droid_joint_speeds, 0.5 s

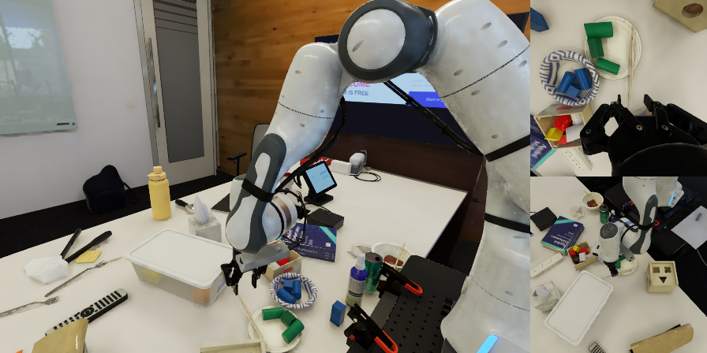R joints 20 41 -5 -125 17 167 18, 515 123 85, 1 2 -100, 34 94 2, 56. Camera 92 549 642, 61 -72 -34, -76 -65 3

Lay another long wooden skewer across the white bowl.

[-0.03, 0.00, 0.02, -0.01, -0.05, 0.01, 0.03, 0.37]
